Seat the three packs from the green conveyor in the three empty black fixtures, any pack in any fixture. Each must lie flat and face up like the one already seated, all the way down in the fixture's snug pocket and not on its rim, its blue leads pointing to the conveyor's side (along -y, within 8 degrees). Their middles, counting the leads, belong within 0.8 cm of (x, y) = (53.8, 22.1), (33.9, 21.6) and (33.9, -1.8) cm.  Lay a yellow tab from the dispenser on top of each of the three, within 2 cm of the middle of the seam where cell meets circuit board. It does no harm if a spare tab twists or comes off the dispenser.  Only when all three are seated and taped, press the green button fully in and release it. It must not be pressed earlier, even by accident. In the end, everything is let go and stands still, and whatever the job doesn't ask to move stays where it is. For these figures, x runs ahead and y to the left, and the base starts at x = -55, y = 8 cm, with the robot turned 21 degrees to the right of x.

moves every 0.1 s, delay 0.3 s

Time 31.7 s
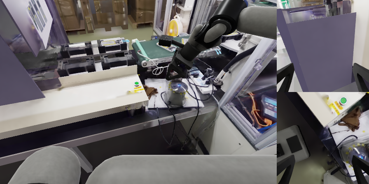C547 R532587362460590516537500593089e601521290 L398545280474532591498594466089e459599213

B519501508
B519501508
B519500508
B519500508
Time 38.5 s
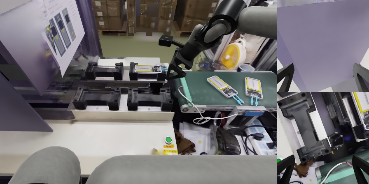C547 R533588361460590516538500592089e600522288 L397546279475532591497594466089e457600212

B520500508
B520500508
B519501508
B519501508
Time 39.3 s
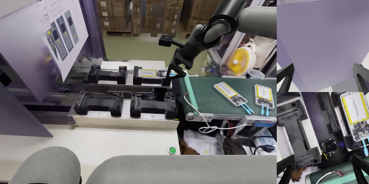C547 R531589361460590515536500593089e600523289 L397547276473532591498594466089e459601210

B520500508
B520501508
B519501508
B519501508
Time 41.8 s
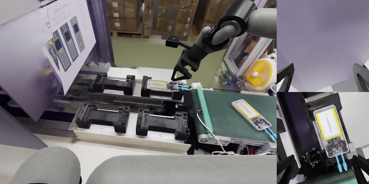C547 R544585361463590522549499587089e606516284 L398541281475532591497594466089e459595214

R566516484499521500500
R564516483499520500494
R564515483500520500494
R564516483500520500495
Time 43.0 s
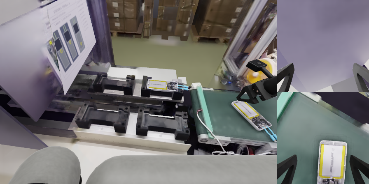C547 R613601346487590541593497535082e616510255 L398541281475532591497594466089e459595214

R503503497
hold
hold
R499501498
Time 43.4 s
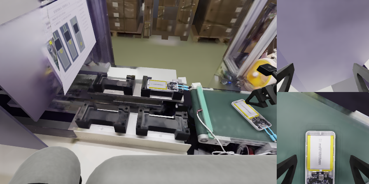C547 R620603344488590541595498531082e616510254 L398541281475532591497594466089e459595214

hold
hold
hold
hold
hold
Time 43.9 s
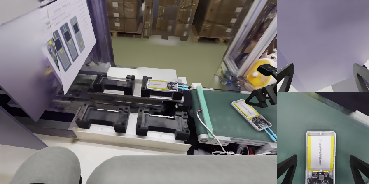C547 R620603344488590541595499532082e616510254 L398541281475532591497594466089e459595214

hold
R499506498
R498514496
R498522494
R500523495499502499500
R500522498
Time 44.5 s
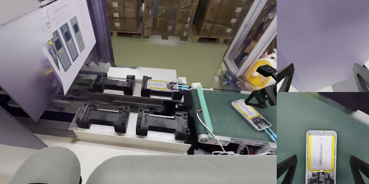C547 R620606343486590541595500532082e617511255 L398541281475532591497594466089e459595214

R499520501
R499517502
R499515501
R500508501
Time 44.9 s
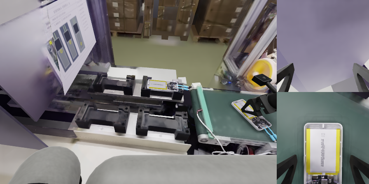C547 R620614341488591540595499531082e617513256 L398541281475532591497594466089e459595214

R501503501
R502499503
R501498503
R501498503
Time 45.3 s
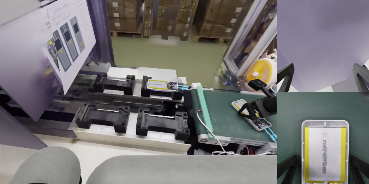C547 R619619340487591539595500531082e618516259 L398541281475532591497594466089e459595214

R501498503
R500498502
R500498501
R500498501
R500498501
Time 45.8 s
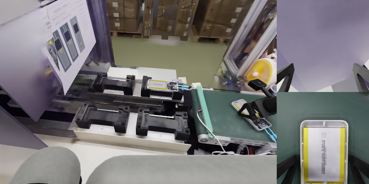C547 R620619341488591540595500530082e618516259 L398541281475532591497594466089e459595214

hold
R500499500500500500473
R500499500500500500473
R500499500500500500485
R500498500500500500489
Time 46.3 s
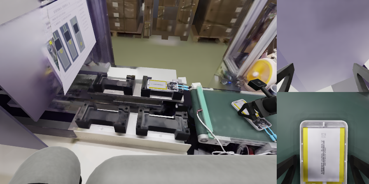C547 R620619341488591540595499530071e618516259 L398541281475532591497594466089e459595214

R500499500500500500489
R500499500500500500489
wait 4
R500490500
R500481500
R497467501
R498457501501499500490
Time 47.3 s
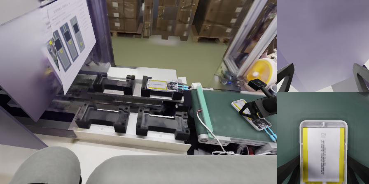C547 R620619341488591540595499530067e617515258 L398541281475532591497594466089e459595214

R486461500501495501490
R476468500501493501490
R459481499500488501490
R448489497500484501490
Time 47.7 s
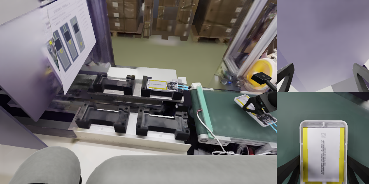C547 R618609340488591539595498532067e617511255 L398541281475532591497594466089e459595214

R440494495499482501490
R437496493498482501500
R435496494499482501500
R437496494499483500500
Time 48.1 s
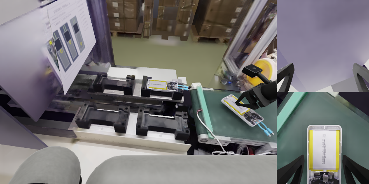C547 R599601340481591537587498550053e616508253 L398541281475532591497594466089e459595214

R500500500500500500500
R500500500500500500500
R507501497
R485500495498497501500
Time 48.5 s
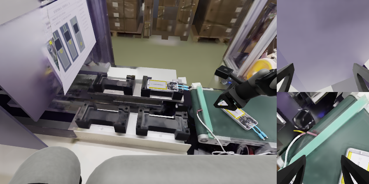C547 R579600339473591532575499566055e616509256 L398541281475532591497594466089e459595214

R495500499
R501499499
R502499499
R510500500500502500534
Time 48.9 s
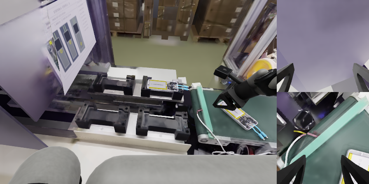C547 R580601339474591532576499565055e616510256 L398541281475532591497594466089e459595214

R519501501500505500534
R531503503500508501518
R539505503500510502500
R541507502499511502500
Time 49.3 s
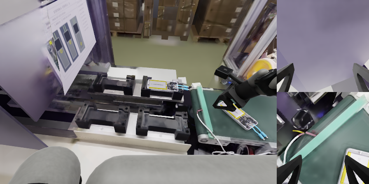C547 R582601339475591533577498564075e616510256 L398541281475532591497594466089e459595214

R538505503500511502500
R526502503500508502500
R517501501500505502500
R506500501
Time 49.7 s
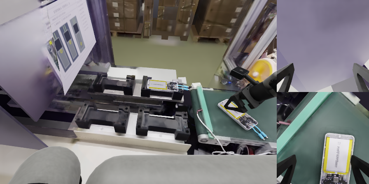C547 R597603341480591536585498553085e616509254 L398541281475532591497594466089e459595214

hold
R498498500
R498498500
R498498500
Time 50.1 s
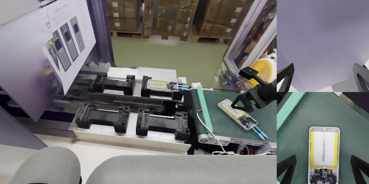C547 R604604341482591538588498547085e616509254 L398541281475532591497594466089e459595214

hold
hold
hold
hold
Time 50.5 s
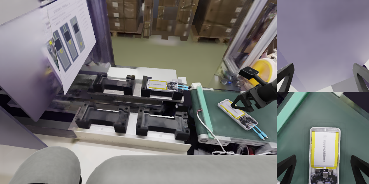C547 R604604341481591538588499547085e616509254 L398541281475532591497594466089e459595214

R500506501
R501513502499501500500
R503520501499502500500
R500521502
R500521501
R501521500
